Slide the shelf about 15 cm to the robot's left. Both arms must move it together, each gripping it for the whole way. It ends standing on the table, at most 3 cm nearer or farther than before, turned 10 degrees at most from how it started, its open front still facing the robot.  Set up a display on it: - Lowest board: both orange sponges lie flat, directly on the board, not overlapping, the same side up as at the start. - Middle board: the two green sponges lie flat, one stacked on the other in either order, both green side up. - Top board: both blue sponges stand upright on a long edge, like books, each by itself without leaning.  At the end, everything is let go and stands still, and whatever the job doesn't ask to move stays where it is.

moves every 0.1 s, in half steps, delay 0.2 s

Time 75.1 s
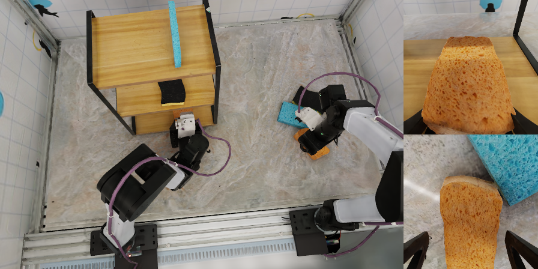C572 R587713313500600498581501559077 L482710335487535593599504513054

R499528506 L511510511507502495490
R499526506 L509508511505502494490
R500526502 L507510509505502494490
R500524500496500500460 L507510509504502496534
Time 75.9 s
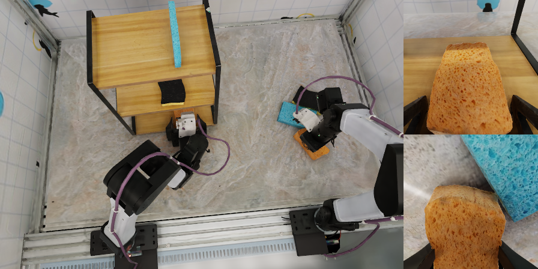C572 R587717314500600500581500559042 L482711337488533594599503511086

R498484498494500499492 L508506485
R498464498 L509502465
R498448498 L507498448
R500428500 L505492426
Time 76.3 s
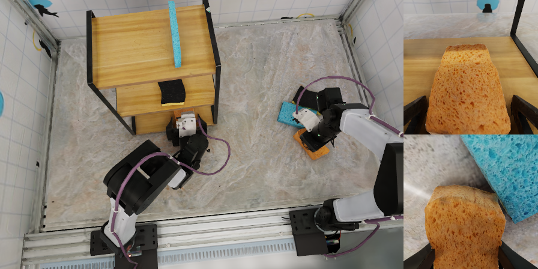C572 R587717314500600500581500559042 L483711337489533594599503511086

R498418498 L502484420502496496500
R492422497494502501490 L501482424504494498509
R484430494492506501490 L503486430502494500509
R472442497490510501490 L508490440502494500505
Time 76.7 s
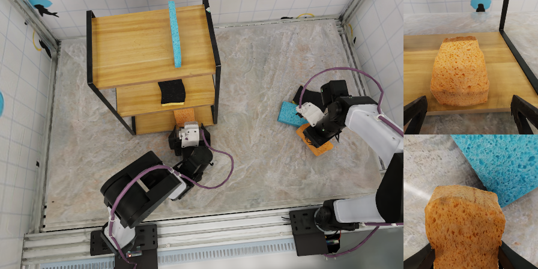C572 R587708316500600502581499559042 L486709327492533594600502507088

R462448500490516503490 L511490445502494502500
R449456507492520503490 L517492453500496504500
R443464510492526503490 L522492458499496506500
R434478514490530503490 L531488469501498506500
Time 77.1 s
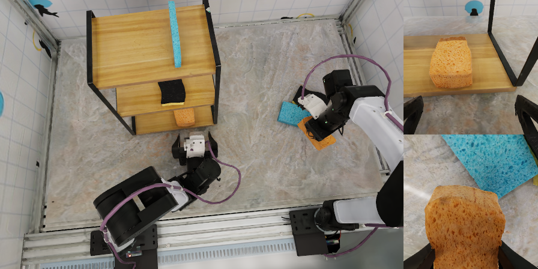C572 R585699319500600502583499556042 L491705318495531595600501505095

R430486517487532505490 L540482478
R426494521487536505490 L546478484504500502500
R423496523487538505490 L548476487504500504500
R417498522489540507490 L551476489504500504500
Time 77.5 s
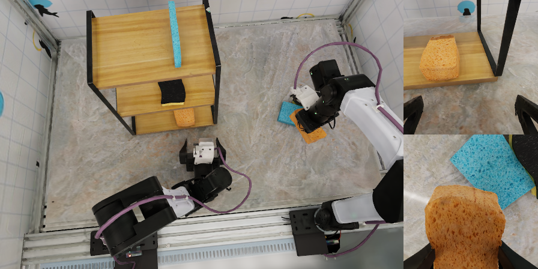C572 R576695323499600503588499548042 L498703313497532595600503502095

R413502522489540507490 L555478489504500504500
R410506519489542507490 L555480493502502504500
R406508519489542509490 L553486493501502508500
R406510517489542509490 L551492495499502510500
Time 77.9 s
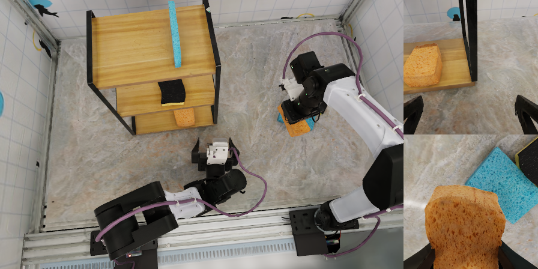C572 R565694329499600503594500534042 L508698312501530595600503498095

R406512513489540509490 L553496495499502512500
R407514509487540507490 L551504497499502514500
R411516503487538507490 L546514498498502516500
R432514497487530505490 L530522497498500516500
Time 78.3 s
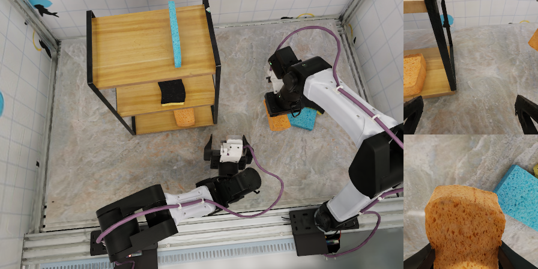C572 R553695334497600504598502518042 L518692313505529595600501495095

R441514490487526505490 L526522497498500516500
R445512491489524505490 L524520496499500514500
R445514491489522505490 L526518497499502514500
R449516489489518505490 L520518496499502512500
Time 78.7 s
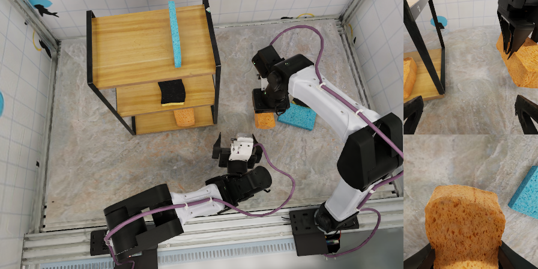C572 R544696335496600504600504505041 L524691313506530595600503493095

R455516490490514503490 L517522494499502512500
R459514490490512503490 L517524494499500512500
R459512490490512503490 L521524494499502512500
R459512490490512503490 L520524496499502512500
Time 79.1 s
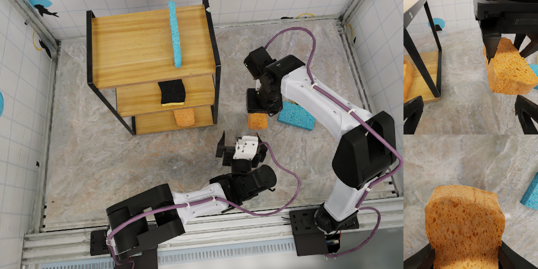C572 R540696335495600504600505498041 L527689314506530595600504492095

R459514488490510503490 L518524496499502510500
R461516486490510503490 L518524496499500510500
R467516485490508503490 L515526495499500510500
R471514487490506503490 L513526493499500510500
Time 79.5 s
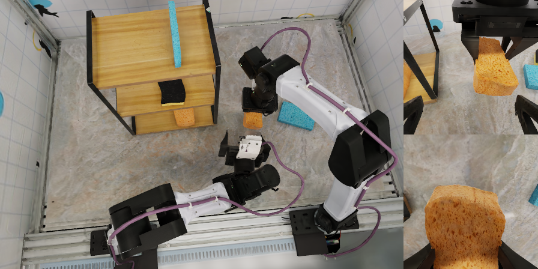C572 R537696336495600505600506494041 L529689314507530595600505492095

R475512490490504503490 L507528493499500510500
R477512492490502501490 L507528493499500510500
R477512490490502501490 L507528493499500510500
R477514488490502501490 L507528493499500510500
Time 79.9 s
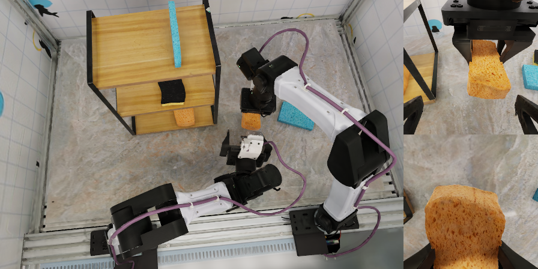C572 R536696335494600504600506492041 L530689314507530595599505491095

R479514486490502501490 L507528495499500510500
R479514486490502501490 L507526495499500510500
R479514486490502501490 L507526495499500508500
R479514486490500501490 L507526495499500508500
R479514486490500501490 L507526495499500508500
R479514486490500501490 L507526495499500508500
R479514486490500501490 L507526495499500508500
R479514486490500501490 L512532503501500508500
R483512488490502501490 L515534513501500508500
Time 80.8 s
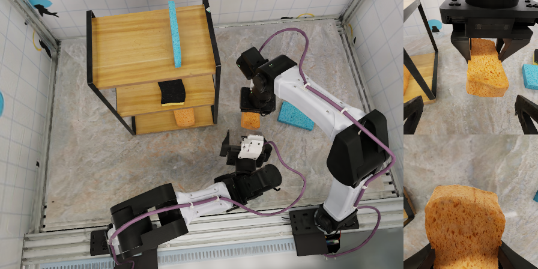C572 R535696336494600504599506492041 L530689314507530595599506491095

R489506491494502501490 L522532524505500507500
R497500494 L527524531508500501500
R500498496 L529518537511502495500
L522512540511500495500
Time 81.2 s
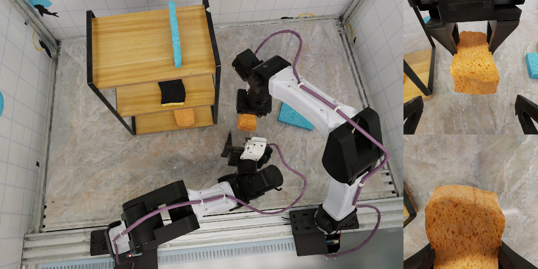C572 R533698334494600501599506492041 L532696315506531595599513489095

L515500554509500493500
L518490564505500490500
L516486562505500490500
L515488554503502490500
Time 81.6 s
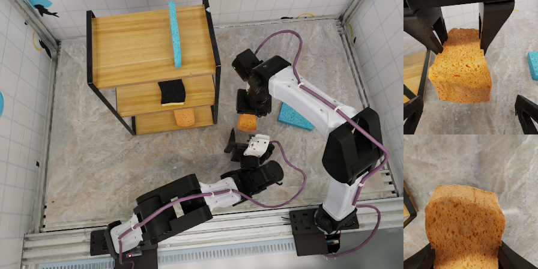C572 R533698334493600501599507491041 L534699320505529596598516490095

L513498533503504492500
L510502519501504494500
L511502515501504494460
L509500513501502492460
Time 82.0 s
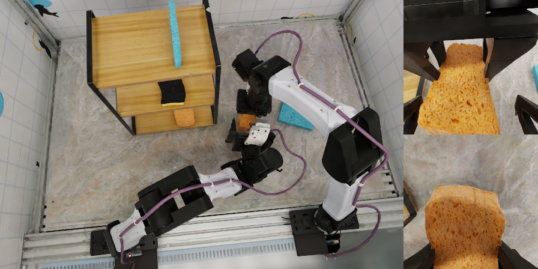C572 R533698334494600500599506491041 L535697327505528596599514491095

L509500513503502492460
L511500511501502492476
R496498502 L513500509501504492485
R494498499 L515502508501504492489
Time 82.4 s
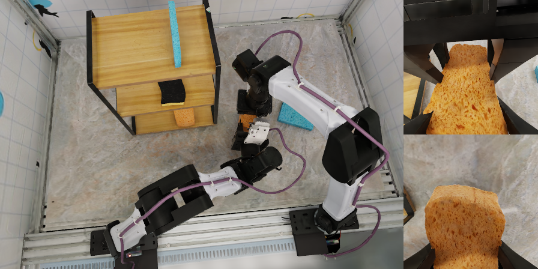C572 R534698334495600500599505491041 L534697328504528596599515492046

R494498499500500502539 L515502508501504492489
R494496499500500502539 L515502508501504492489
R496492502500500502524 L515500508501504492490
R498486502 L511500507501504492490
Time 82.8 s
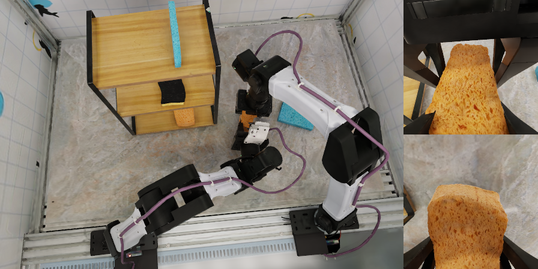C572 R533698334494600500599506491067 L534698328504528596599514491044

R502468502 L507500507501502494490
R504450502 L505498507503502494490
R508428501 L505498507
R512412497 L503498506
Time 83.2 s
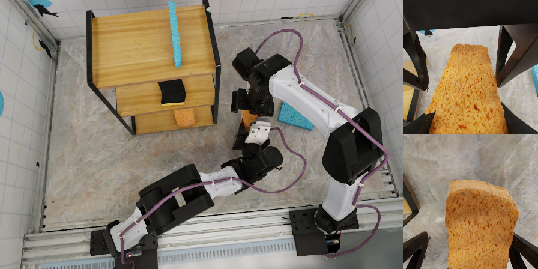C572 R533696334493600500599507491079 L536698328506528596599514490044

R521420494500492496516 L495500489
R529432491499486494516 L487498473
R541456488497476490509 L471498449503500494490
R547466493497466488500 L455492429505498492490
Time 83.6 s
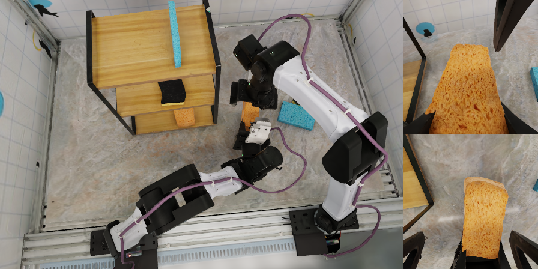C572 R532685335492600501599508492090 L536698328506528596599513490044

R554482499497460488500 L447470421507496487490
R558490508499458486500 L445448424512492479490
R549496509499464488500 L451446447512490477490
R549504511499460488500 L440454454512488479490
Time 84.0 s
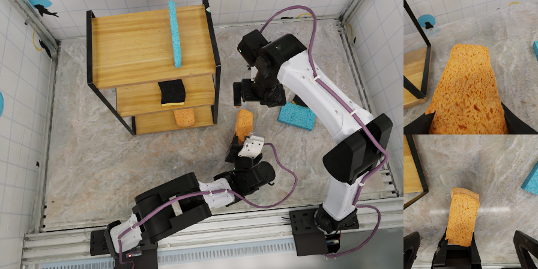C572 R535680333494600497600506505095 L530702317508530595597519486044

R553510515499456486500 L430464453510488481490
R551512517501462486500 L432468457510490483490
R557522518498458482500 L427466463510488481490
R561532518496454480500 L421466468510488479490
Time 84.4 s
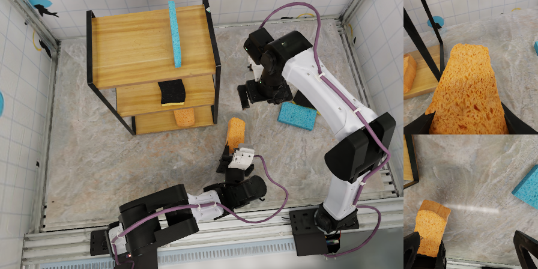C572 R539680333496600495597505522095 L522699309507528596598516488044

R557534516496460480500 L428470475510488481490
R563542516492458479500 L421472486508488481490
R565548516490456477500 L418474494508488481490
R561546516490460479500 L420476498506488482490
